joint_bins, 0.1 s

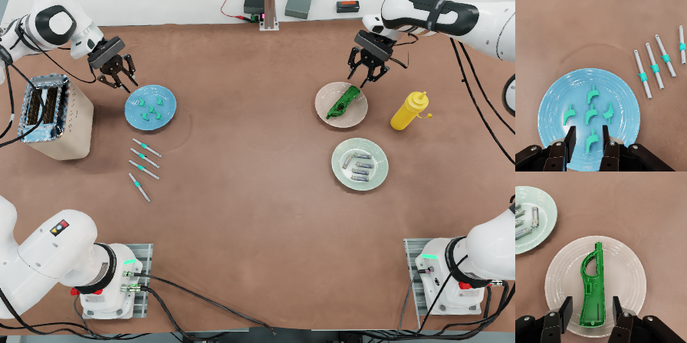R joints -6 44 24 -84 8 110 -127, 609 -297 121, -34 34 -88, 69 72 1, 51. L joints 50 62 -62 -84 30 98 116, 611 503 122, -34 -38 -86, -76 66 1, 34. Camera -40 44 1050, 33 1 -95, -2 -100 -2

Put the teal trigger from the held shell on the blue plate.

128 128 128 128 128 128 128 149 128 128 128 128 128 128 128 99
